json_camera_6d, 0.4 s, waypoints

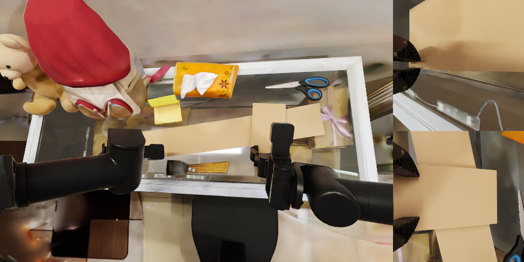R 233 64 677, 21 -22 95, 98 7 -20, 61. L -294 106 760, -41 23 88, 8 97 -22, 9. Camera 723, -17 -21 -96
{"right": {"position": [0.233, 0.064, 0.677], "rotation": [0.025, -0.972, -0.235, 0.978, 0.073, -0.198], "gripper": 0.061}, "left": {"position": [-0.294, 0.106, 0.760], "rotation": [0.908, 0.023, 0.418, 0.078, 0.972, -0.223], "gripper": 0.009}}

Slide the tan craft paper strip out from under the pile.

{"right": {"position": [0.233, 0.062, 0.679], "rotation": [0.026, -0.971, -0.240, 0.978, 0.074, -0.196], "gripper": 0.060}, "left": {"position": [-0.461, 0.117, 0.784], "rotation": [0.903, 0.026, 0.428, 0.075, 0.973, -0.218], "gripper": 0.000}}
